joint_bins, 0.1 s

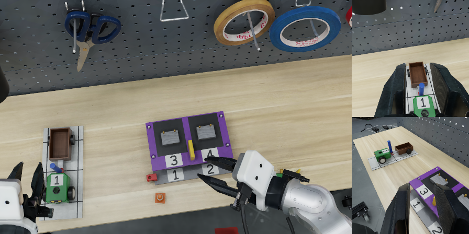R joints -12 -24 18 -13 11 14 36, 243 -10 149, 46 83 -32, 87 -49 -4, 25. L joints 8 37 14 -9 -32 6 -12, 272 282 156, 94 -7 -34, -10 -99 -5, 26. Camera 107 55 787, 35 -3 -94, -10 -100 0

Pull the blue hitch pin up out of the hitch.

128 128 128 128 128 128 128 80 127 127 125 130 129 131 131 81
